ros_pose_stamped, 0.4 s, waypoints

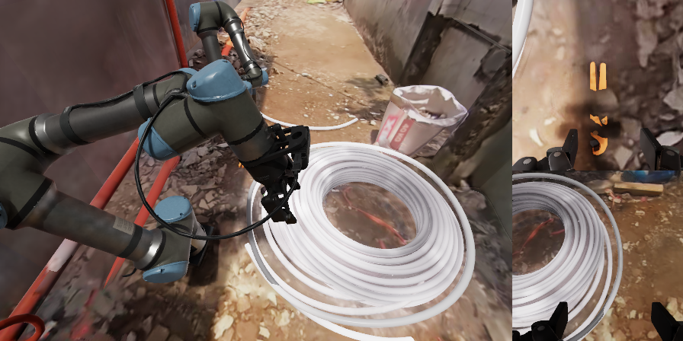R 380 -488 581, 50 2 -86, 3 -100 -1, 88. L 49 185 194, -7 0 -100, -100 -1 7, 68. Camera 372 -802 998, -17 68 -71, 97 24 0
right_pose: {position: {x: 0.3800, y: -0.4882, z: 0.5809}, orientation: {x: -0.965, y: -0.015, z: -0.261, w: 0.007}}
right_gripper: {position: 0.0876}
left_pose: {position: {x: 0.0492, y: 0.1852, z: 0.1943}, orientation: {x: 0.711, y: -0.702, z: -0.027, w: 0.024}}
left_gripper: {position: 0.0677}

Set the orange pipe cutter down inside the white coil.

left_pose: {position: {x: 0.0487, y: 0.1857, z: 0.1848}, orientation: {x: 0.711, y: -0.703, z: -0.026, w: 0.024}}
left_gripper: {position: 0.0682}
